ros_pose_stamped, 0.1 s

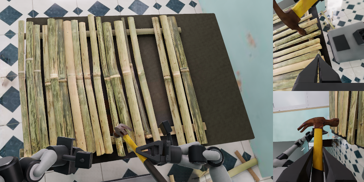R 286 -36 133, 21 98 3, -7 5 -100, 26. L 305 132 90, 6 -68 -73, -96 17 -23, 0. Camera 229 98 870, 33 -20 -92, -13 -98 16
right_pose: {position: {x: 0.2861, y: -0.0363, z: 0.1331}, orientation: {x: -0.687, y: 0.102, z: -0.046, w: 0.718}}
right_gripper: {position: 0.0255}
left_pose: {position: {x: 0.3047, y: 0.1318, z: 0.0905}, orientation: {x: 0.566, y: -0.739, z: 0.307, w: 0.197}}
left_gripper: {position: 0.0001}

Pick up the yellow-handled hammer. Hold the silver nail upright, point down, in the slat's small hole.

right_pose: {position: {x: 0.2840, y: -0.0331, z: 0.1442}, orientation: {x: -0.676, y: 0.091, z: -0.043, w: 0.730}}
right_gripper: {position: 0.0000}
left_pose: {position: {x: 0.3046, y: 0.1279, z: 0.0835}, orientation: {x: 0.622, y: -0.657, z: 0.362, w: 0.222}}
left_gripper: {position: 0.0000}
